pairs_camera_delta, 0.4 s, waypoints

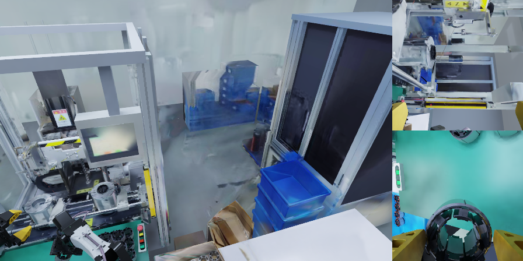R -549 508 938, -53 65 55, 83 28 48, 59. L -724 379 933, 44 -46 77, -1 -86 -51, 94. Camera 1104, 0 -85 -53

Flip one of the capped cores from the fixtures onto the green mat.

R: position x=-3 y=+49 z=+8 rotation rx=+8.5 ry=+11.6 rz=-14.8 grip=-40
